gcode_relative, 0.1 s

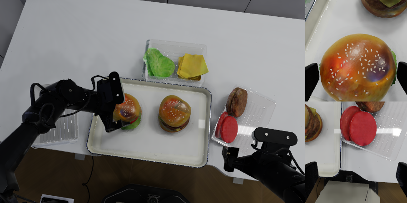R 230 -197 163, 39 15 -91, 3 -99 -15, 99. L 329 142 65, 19 -48 -86, -93 -38 0, 99. Camera 142 17 755, 30 5 -95, 15 -99 0

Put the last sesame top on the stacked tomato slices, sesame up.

T1 G91 G1 X0.0 Y0.0 Z0.0 A0.0 B0.0 C0.0 S99.8
T2 G91 G1 X-3.1 Y3.9 Z10.2 A1.0 B-0.1 C2.2 S99.7
